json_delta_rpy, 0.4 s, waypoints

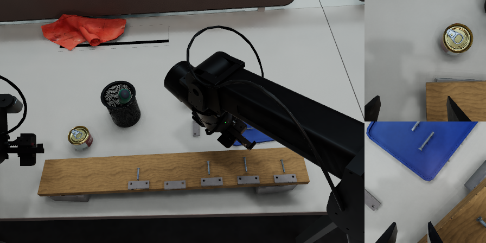R 340 -48 99, 25 -17 -95, -69 -72 -5, 28. L 274 375 141, 50 1 -86, 0 -100 -1, 57. Camera -3 -10 691, 53 7 -85, 3 -100 -7

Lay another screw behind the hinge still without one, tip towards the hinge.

{"right": {"position": {"x": 70.3, "y": -63.9, "z": -30.6}, "rotation": {"roll": 2.4, "pitch": 6.1, "yaw": -29.4}, "grip": 0.18}, "left": {"grip": 0.66}}
